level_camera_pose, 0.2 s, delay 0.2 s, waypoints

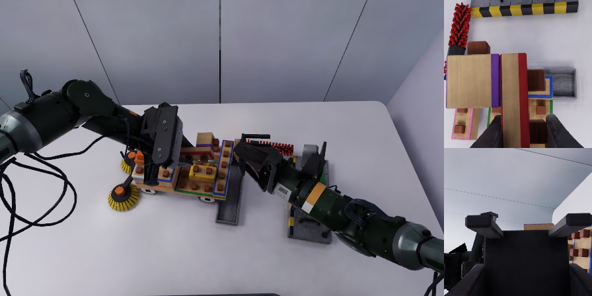R 43 447 278, -78 9 63, 20 97 12, 51. L -71 480 301, 66 75 6, -7 15 -99, 27. Camera 704, 0 83 55, 100 0 0
R511612320422509563520597512051 L482620325566575506493515401027

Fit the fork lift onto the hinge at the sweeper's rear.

R509613320423508563520597512011 L484619322566574507491517402000
